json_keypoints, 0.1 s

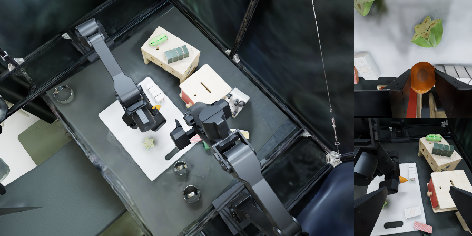R 42 -127 302, 9 77 -64, 99 -11 1, 86. L -11 19 87, 29 -9 -95, 3 100 -8, 25. Camera -137 -273 1061, 18 20 -96, 76 -65 0
{"right": {"points": [30.8, -218.6, 378.7, -10.5, -120.6, 301.9, 94.7, -132.6, 303.0]}, "left": {"points": [-45.6, 29.2, 201.3, -10.5, 41.1, 84.9, -12.1, -3.9, 88.6]}}

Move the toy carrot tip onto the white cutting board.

{"right": {"points": [30.8, -218.7, 378.6, -10.5, -120.6, 301.9, 94.7, -132.6, 303.0]}, "left": {"points": [-130.5, 32.1, 198.7, -98.5, 34.9, 81.5, -99.8, -3.8, 86.7]}}
